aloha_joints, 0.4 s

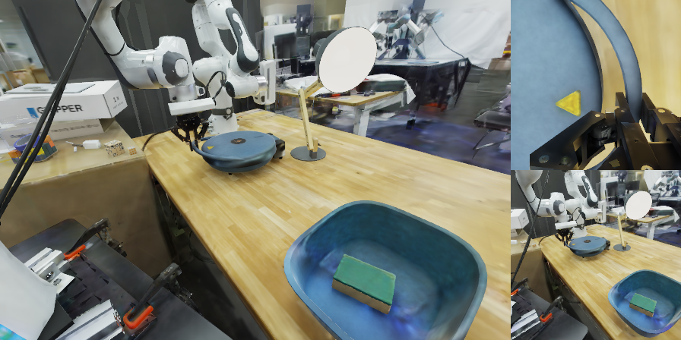R joints 15 32 5 -114 -5 146 -36, 571 206 114, -1 0 -100, -85 53 0, 17. Camera 65 -417 423, 72 51 -48, 55 -84 -6
[0.259, 0.555, 0.085, -1.988, -0.083, 2.543, -0.633, 0.19]

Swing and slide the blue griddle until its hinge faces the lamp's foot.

[0.129, 0.461, 0.116, -2.130, -0.091, 2.590, -0.860, 0.08]
